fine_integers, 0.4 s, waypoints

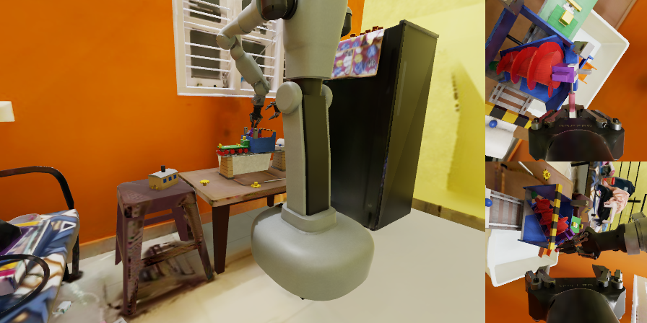R 473 -151 379, 4 85 -52, -13 52 84, 79. L 474 -31 275, 33 -4 -94, 82 51 26, 11. Camera -814 885 450, 81 -53 -25, -54 -84 1
47313,-15064,37941,-1401,26483,14845,7856,47380,-3148,27511,14011,24557,1881,1132

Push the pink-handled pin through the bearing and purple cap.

47318,-15048,37945,-1413,26483,14832,7962,46912,-2379,27591,14039,24523,1882,0
